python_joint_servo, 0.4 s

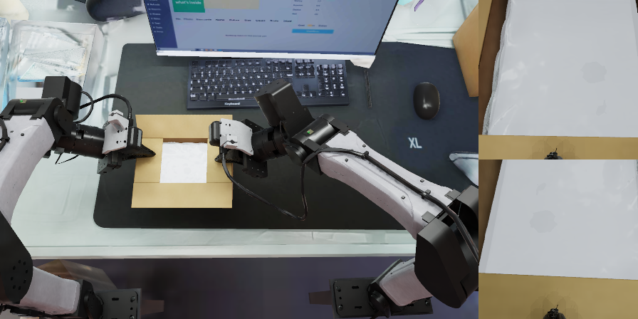R joints 36 96 68 -26 -39 -40, 273 18 148, 1 78 -63, 100 -2 -1, 0. L joints -1 96 70 -62 55 91, 292 165 148, -2 -82 -58, -100 4 -2, 0. Camera 8 -2 865, 35 -2 -94, -5 -100 1
right.servo_j([0.627, 1.670, 1.184, -0.447, -0.680, -0.701])
right.gripper.move(0.000)
left.servo_j([-0.023, 1.680, 1.216, -1.090, 0.959, 1.585])
left.gripper.move(0.000)

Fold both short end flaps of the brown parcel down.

right.servo_j([0.640, 1.721, 1.136, -0.355, -0.644, -0.670])
left.servo_j([-0.012, 1.653, 1.227, -1.132, 0.902, 1.546])
